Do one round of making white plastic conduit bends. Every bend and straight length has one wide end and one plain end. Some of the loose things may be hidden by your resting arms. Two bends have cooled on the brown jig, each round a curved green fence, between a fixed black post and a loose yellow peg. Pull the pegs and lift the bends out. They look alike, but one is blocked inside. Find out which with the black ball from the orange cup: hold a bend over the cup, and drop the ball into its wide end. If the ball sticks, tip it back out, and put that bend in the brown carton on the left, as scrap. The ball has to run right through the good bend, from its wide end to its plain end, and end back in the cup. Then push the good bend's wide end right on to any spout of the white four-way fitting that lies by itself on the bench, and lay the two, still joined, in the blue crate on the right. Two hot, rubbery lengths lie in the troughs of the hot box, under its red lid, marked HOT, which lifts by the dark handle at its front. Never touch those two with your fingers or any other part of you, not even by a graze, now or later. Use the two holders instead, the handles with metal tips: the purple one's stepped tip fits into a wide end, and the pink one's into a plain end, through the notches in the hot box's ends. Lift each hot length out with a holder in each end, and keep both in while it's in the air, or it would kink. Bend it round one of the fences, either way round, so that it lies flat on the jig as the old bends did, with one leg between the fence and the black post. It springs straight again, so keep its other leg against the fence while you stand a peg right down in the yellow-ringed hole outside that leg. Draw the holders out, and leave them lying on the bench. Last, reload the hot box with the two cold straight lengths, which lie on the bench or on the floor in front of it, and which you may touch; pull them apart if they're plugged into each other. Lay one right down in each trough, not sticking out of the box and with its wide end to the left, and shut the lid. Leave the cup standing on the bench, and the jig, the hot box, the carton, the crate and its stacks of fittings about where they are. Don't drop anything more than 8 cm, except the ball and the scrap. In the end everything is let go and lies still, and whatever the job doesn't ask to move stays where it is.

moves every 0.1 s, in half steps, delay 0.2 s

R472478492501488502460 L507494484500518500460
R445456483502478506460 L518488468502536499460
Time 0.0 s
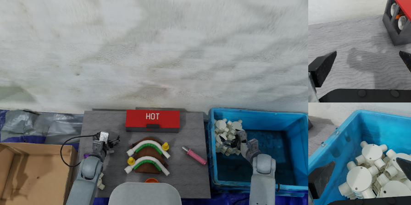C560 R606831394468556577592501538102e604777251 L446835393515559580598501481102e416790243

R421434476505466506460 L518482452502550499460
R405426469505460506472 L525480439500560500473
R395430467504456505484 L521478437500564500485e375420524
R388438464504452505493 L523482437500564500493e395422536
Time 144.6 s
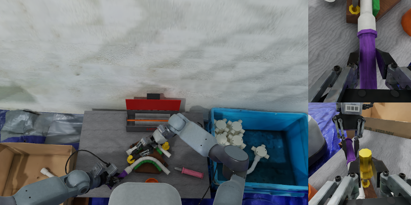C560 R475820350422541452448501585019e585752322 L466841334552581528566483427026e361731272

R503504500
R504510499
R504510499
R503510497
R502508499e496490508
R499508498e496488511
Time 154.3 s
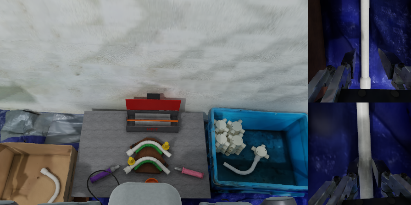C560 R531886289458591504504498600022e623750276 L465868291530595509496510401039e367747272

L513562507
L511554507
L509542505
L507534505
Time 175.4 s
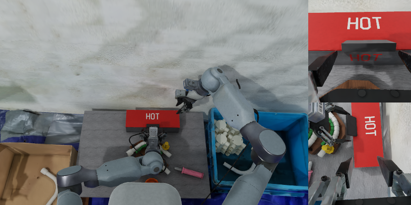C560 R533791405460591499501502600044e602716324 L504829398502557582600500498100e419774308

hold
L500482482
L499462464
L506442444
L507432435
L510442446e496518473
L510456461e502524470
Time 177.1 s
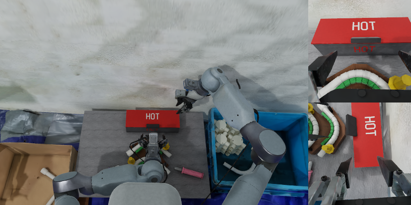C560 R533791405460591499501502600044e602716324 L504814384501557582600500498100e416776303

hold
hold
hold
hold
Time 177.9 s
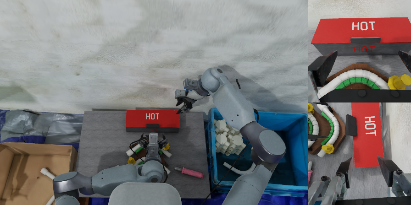C560 R533791405460591499501502600044e602716324 L504814384502557582600500498100e416776303

hold
hold
hold
hold
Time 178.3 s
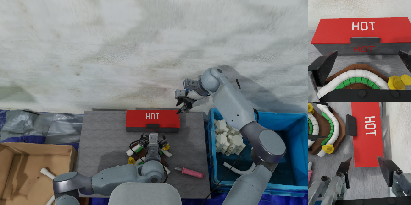C560 R533791405460591499501502600044e602716324 L504814384502557582600500498100e416776303

done
